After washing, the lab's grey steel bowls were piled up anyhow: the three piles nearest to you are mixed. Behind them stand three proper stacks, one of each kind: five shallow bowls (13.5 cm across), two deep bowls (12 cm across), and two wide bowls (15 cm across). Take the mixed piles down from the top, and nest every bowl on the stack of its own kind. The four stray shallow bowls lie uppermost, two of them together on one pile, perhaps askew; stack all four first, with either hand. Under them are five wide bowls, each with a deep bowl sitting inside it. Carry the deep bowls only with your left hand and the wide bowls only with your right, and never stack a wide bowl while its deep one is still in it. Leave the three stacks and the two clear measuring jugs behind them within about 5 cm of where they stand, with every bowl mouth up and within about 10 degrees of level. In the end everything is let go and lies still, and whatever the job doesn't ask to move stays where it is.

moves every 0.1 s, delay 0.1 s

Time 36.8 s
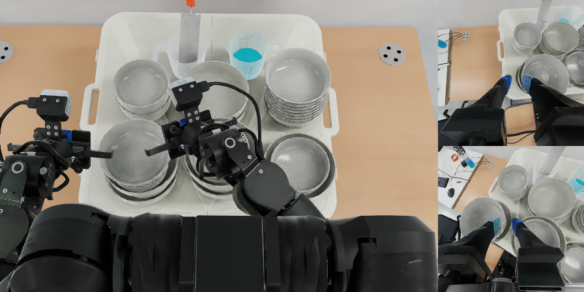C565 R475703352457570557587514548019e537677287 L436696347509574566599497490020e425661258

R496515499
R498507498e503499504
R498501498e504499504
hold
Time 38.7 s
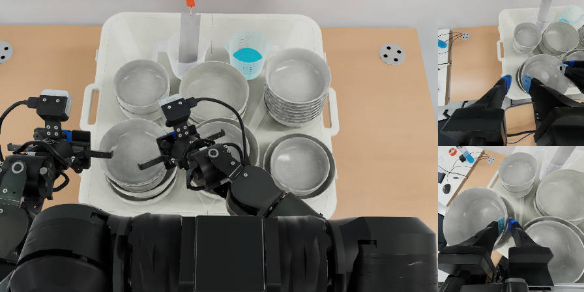C565 R472713352457570558586513549005e537677289 L436696347509574566599497490020e425661258

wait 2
R503490503
R506482505
R521476512
R534474518502501501496
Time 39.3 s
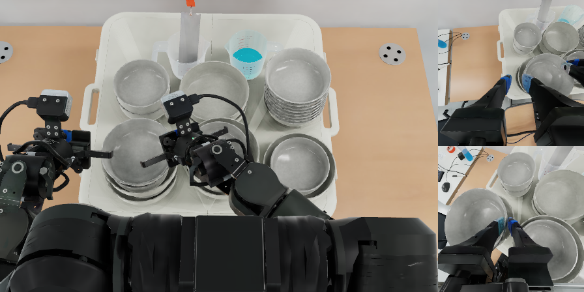C565 R475711352458571556586513549005e540676290 L436696347509574566599497490020e425662258

R553482523502505500496 L510502502500501500500
R560488523501507501496 L521504504500503500500
R566493523501508500496e537492496 L540507509499508499500
R567495522501509500496 L553509511499512499500
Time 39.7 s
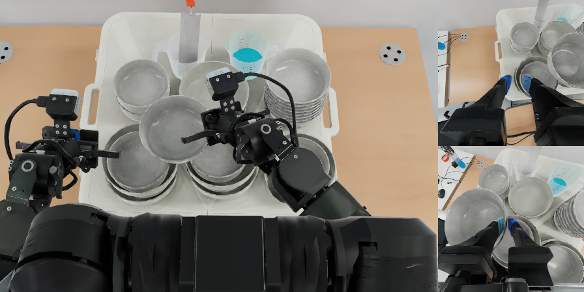C565 R496705361462571559590513542005e551675290 L441698348511575566599498487020e426663260

R566496523501510500496 L561510514499515499500
R566496523501510500496 L563513513498517499500
R566497523501510500496 L563513514499517499500
R569498523501511499496 L562514514499518499500
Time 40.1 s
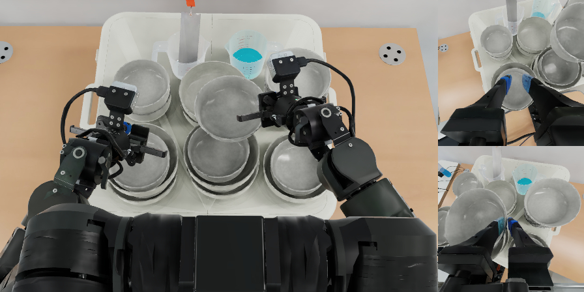C565 R525704370471571565595513529005e564670289 L467703354525576560593497465020e432670272

R567498524501510500496 L552515511498515499500
R566497525501508500496 L541516510499511500500
R555497521501506500496 L524520507499506501500
R543496517501505500496 L513523505499503500500
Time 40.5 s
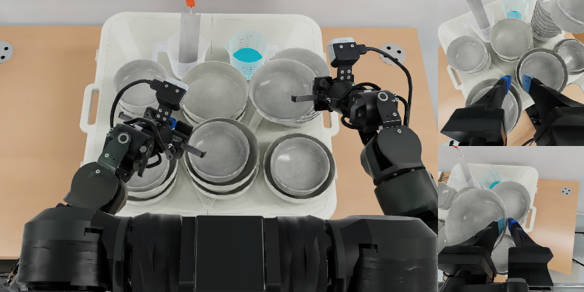C565 R550704378479571567598512518005e569666290 L484709358534577554587496450020e439674280

R520497510 L503515502
R507497505 L501506500
R498498502
R497498501 L502500500
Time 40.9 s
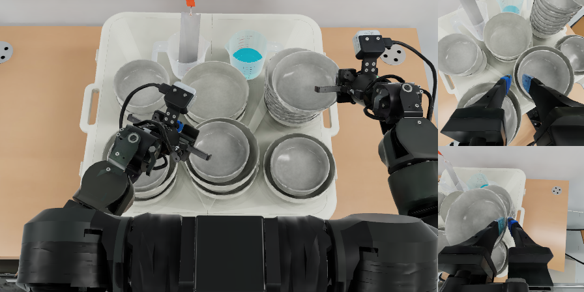C565 R556704380481571568598511515005e571664292 L484713358534577553586496450020e441674281

R498498501 L502500500
R498498501
R498499501
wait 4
R498500509
R497501519
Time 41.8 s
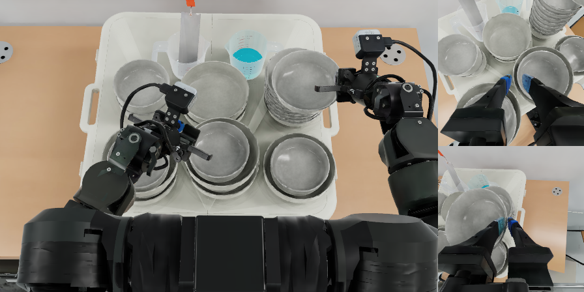C565 R556703381481571568598512516005e570664293 L484713358535577553586496450020e441674281

R495507526499500500496
R493514527497499500496
R494522521
R496527515
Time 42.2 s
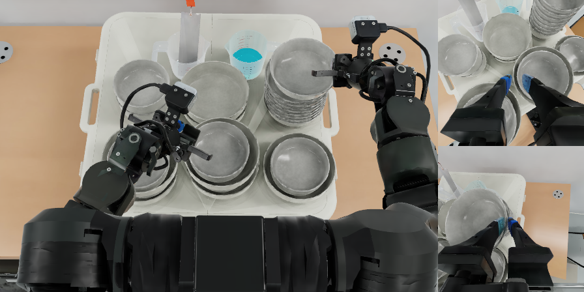C565 R555707392480570568598513516005e564662303 L484713358535577553586496450020e441674281

R498527505
R499523500
R499512500499500499516 L505509500500500499500
R499506499499500499516 L510518500
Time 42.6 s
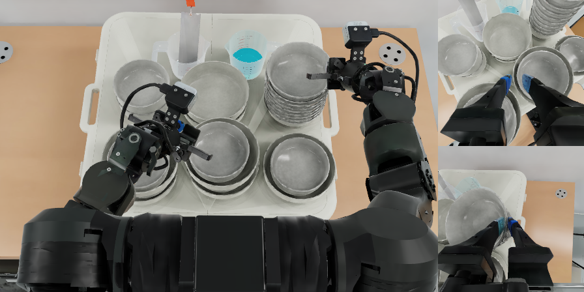C565 R555714394480571568598513515007e560661308 L485714359535576554586496450020e441675281

R500494497499500499512 L509519499
R501484497 L505515500
R494477491 L499508502500500500480
R493477484 L496502503500500500480
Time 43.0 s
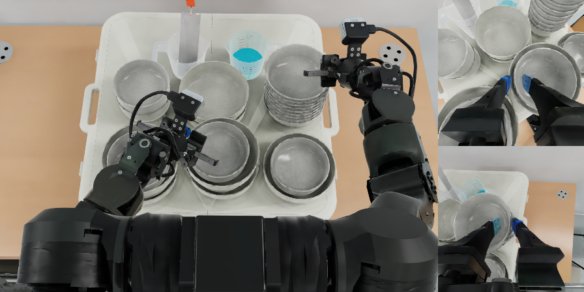C565 R553709393480571568598513515019e562663304 L487720359535577554586496449008e444675282

R479487468500502498500 L499488502500500500492
R470495458500504497500 L502477502
R462506448499503496500 L498460506502498499500
R462511446499503496500 L490451509502495499500
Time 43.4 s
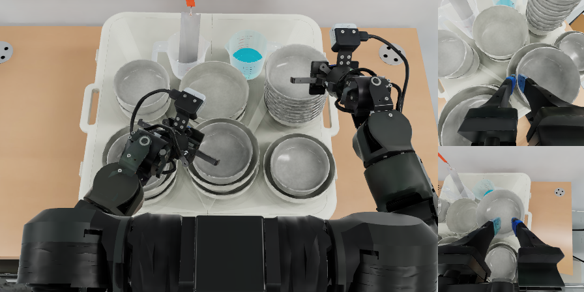C565 R543704380486570570599510509019e564668292 L488714358536578551586495449004e443675282

R461514444499504496500 L471459517503490499497
R459514444499504497500e483516461 L456472524503487500497
R456514445499503498500e477516461 L439487531502482501497
R458515446498504499500 L433493535501480501497
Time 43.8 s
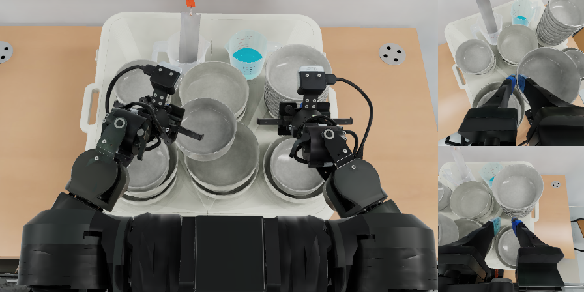C565 R532707363496569572600503503019e562673280 L476704364529577557592495460004e440674284

R466516456498503499500 L428499536501480501497
R473516466498502500500e474507471 L429500536501481501497
R486519483e473506477 L441501530501486500497
R492524492 L454500524501491500497
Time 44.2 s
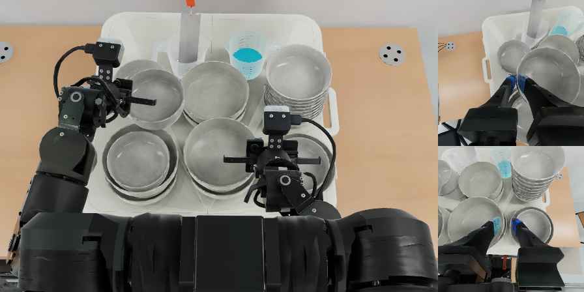C565 R518713348498570572600502500019e553677269 L447705378511578562599496486004e437671290

R501517498 L475498514501496500497
R500508497 L490496506
R499503498 L499496503
R499503497 L499496503
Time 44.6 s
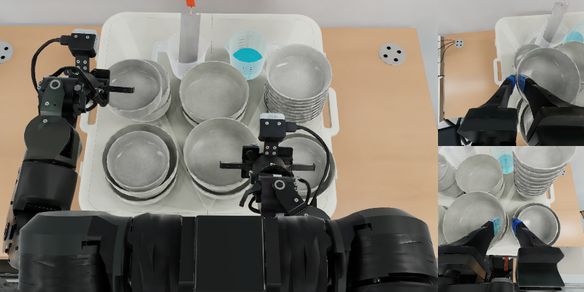C565 R519716348500570571600501499019e550677267 L441706381509578562599497490004e436669293

R499503497 L499496503
R499502498 L499496503
L499497502
L499498501
hold
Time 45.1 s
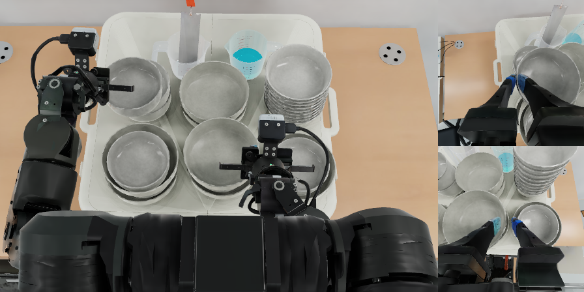C565 R519717348500570571600501499019e549677267 L441705381509577563599496490004e436668294

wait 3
R497510501 L500501509
R493519502 L501502519
R495520502 L503509525
R498514503e487502499 L506516526
R500506503501500499481e490501497 L504527519
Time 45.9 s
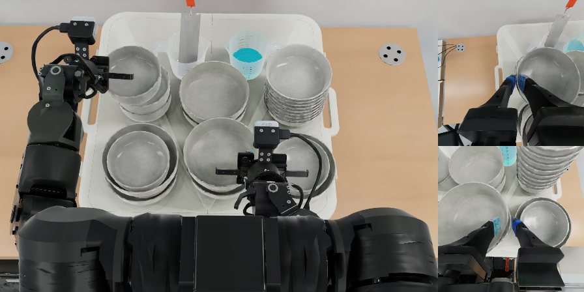C565 R517723348499571571600502500019e547678267 L440706389509576564599497490004e438667300

R501502501501501500481 L503531513
R502491504500501500492 L502529504
R502482508 L502523499
R501471517501503500500 L501513499499500501517
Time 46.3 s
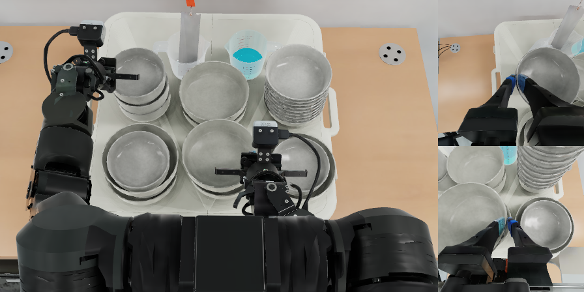C565 R516723348499573568600502499004e544678268 L442717394510576564599496490004e443665306

R500461527504506499500 L500508498499500501516
R492468542504509499497 L500493495498500501512
R481478553503512501497e461498546 L499478494
R481489550502509501497e462494545 L501471482
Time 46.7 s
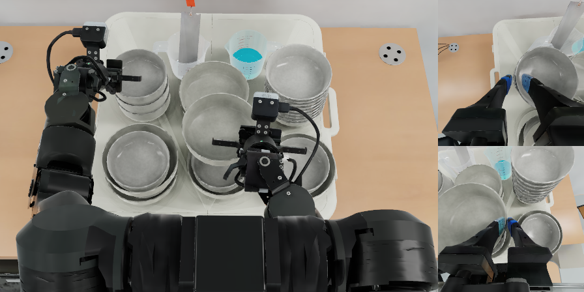C565 R515714359507571570599500489004e540678276 L442715394510577564599496489019e442665305

R485494542501507501497 L501474468500501501500
R495496525502504499497 L503487445499504501500
R499495512 L503495431499504501500
R501496504 L502504421498504502500
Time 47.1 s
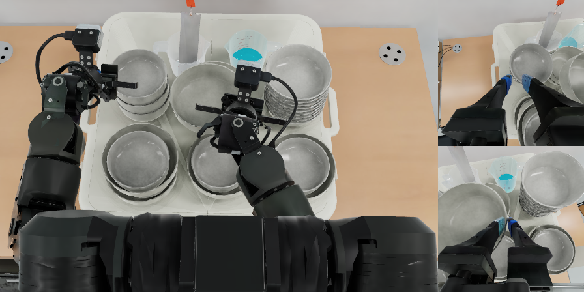C565 R510713372512571569598500483004e530676288 L443705377512575565599496487019e435669288

R501496503 L504506420498505501500
R501496503 L502510432498504501500
R501496503 L501512445498503501500
R501497503 L502519469
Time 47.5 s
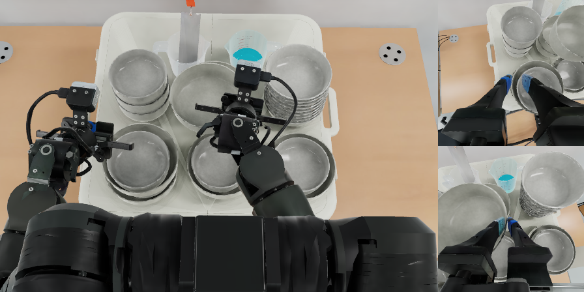C565 R510713372512571569598500482004e530676288 L444706354515576564598496482019e430668267

R501498502 L501525486
L500518496
L502511495
L502503498
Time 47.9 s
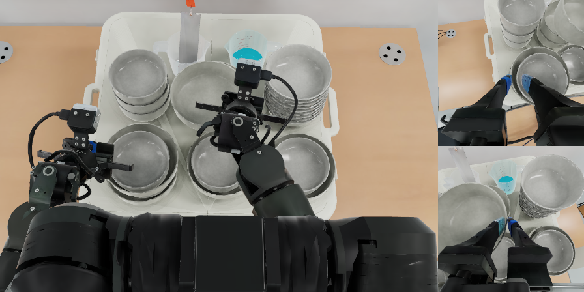C565 R510712372513570570598500482004e530676288 L444712349515576563598496482019e431667261

L502503497
L502503497
L501503497
L501503498
L501502499
L500502499
hold
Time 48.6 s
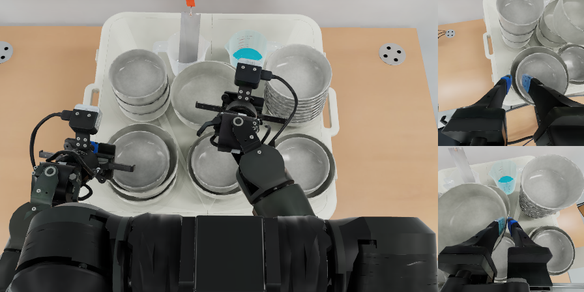C565 R510712372513570570598500482004e530676289 L444713348515576563598496481019e431668261

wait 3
R502501509 L501510500
R504502517 L503519500
R505506524501499499497 L505520500
R503510525502498499497 L504515502
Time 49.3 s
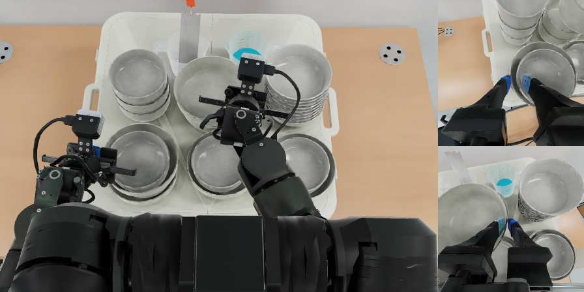C565 R512713377513570570598500481004e530675292 L445717348514577562598497482019e432668261

R502519518 L501507502500500499481
R501525512 L500502501500500499481
R500524505 L500490502500500500493
R499518501 L500480505
